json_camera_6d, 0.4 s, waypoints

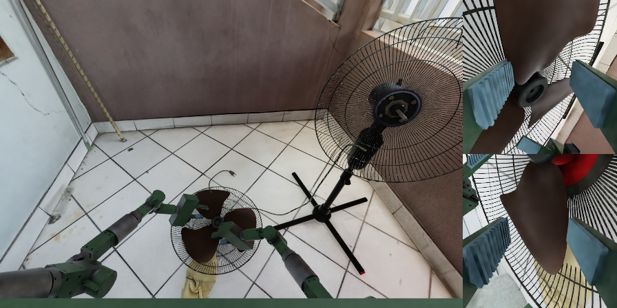R -60 390 924, -71 34 62, 64 67 38, 53. L -143 294 1015, 69 26 68, 50 -85 -19, 52. Base. Camera 1022, 0 -71 -71
{"right": {"position": [-0.060, 0.390, 0.924], "rotation": [0.285, -0.664, 0.692, 0.644, 0.667, 0.375], "gripper": 0.053}, "left": {"position": [-0.143, 0.294, 1.015], "rotation": [-0.524, -0.467, 0.712, 0.499, -0.846, -0.188], "gripper": 0.052}, "base": [0.000, 0.000, 0.000]}

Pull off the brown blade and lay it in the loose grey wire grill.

{"right": {"position": [-0.025, 0.352, 0.872], "rotation": [0.284, -0.664, 0.692, 0.644, 0.667, 0.375], "gripper": 0.052}, "left": {"position": [-0.177, 0.257, 0.960], "rotation": [-0.523, -0.472, 0.710, 0.502, -0.844, -0.191], "gripper": 0.052}, "base": [0.000, 0.000, 0.000]}
